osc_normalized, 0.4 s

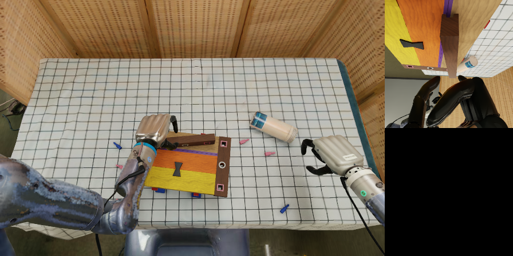R 364 -353 211, -7 54 -84, 99 16 1, 32, tips -22 98 111, -40 126 136, -40 85 90, -52 87 72, -66 87 59. L 427 24 222, 0 -71 -71, 100 4 -3, 33, tips 16 95 112, 39 123 137, 33 85 81, 45 87 64, 61 89 53. Camera 204 -32 850, 37 1 -93, 1 -100 -1

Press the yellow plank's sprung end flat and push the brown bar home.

[-0.103, -0.120, -0.019, -0.043, -0.007, 0.030, 0.25, 0.000, 0.000, 0.000, 0.000, 0.000, 0.000, 0.000, 0.000, 0.000, 0.000, 0.000, 0.000, 0.000, 0.000, 0.000, 0.016, -0.066, -0.034, -0.004, -0.001, 0.005, 0.25, 0.000, 0.000, 0.000, 0.000, 0.000, 0.000, 0.000, 0.000, 0.000, 0.000, 0.000, 0.000, 0.000, 0.000, 0.000]
